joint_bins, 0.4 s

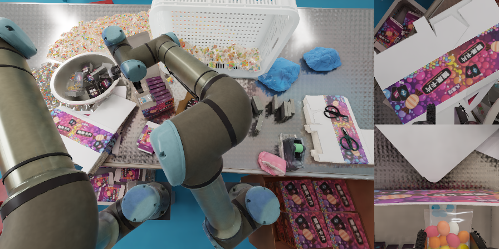R joints 123 -55 74 -109 -90 98, 521 297 123, 0 0 -100, 90 43 0, 42. L joints 126 -95 93 -88 -91 90, 291 575 339, 0 0 -100, 81 59 0, 20. Camera 34 38 852, 37 2 -93, 1 -100 -2

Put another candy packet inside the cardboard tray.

128 137 139 108 128 128 92 128 128 128 128 128 128 57
